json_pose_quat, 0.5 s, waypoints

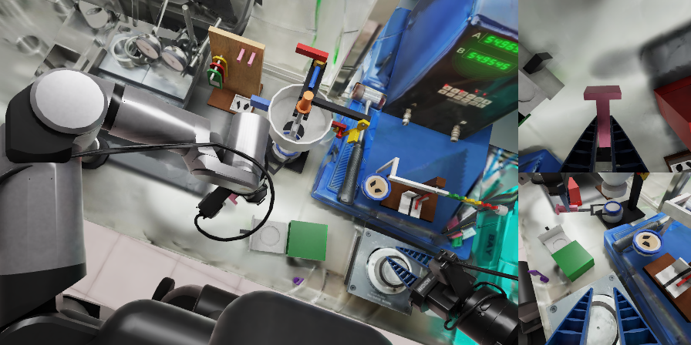R 280 -256 173, 37 65 -67, 87 -49 1, 26. L 336 94 63, 0 1 -100, 43 90 1, 14. Camera 159 44 882, 26 3 -96, 33 -94 6
{"right": {"position": [0.280, -0.256, 0.173], "rotation": [0.204, -0.787, -0.464, -0.353], "gripper": 0.026}, "left": {"position": [0.336, 0.094, 0.063], "rotation": [0.002, -0.222, -0.975, -0.003], "gripper": 0.014}}

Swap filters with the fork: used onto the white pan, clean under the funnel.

{"right": {"position": [0.280, -0.257, 0.173]}, "left": {"position": [0.311, 0.108, 0.058], "rotation": [0.001, -0.223, -0.975, -0.004], "gripper": 0.000}}
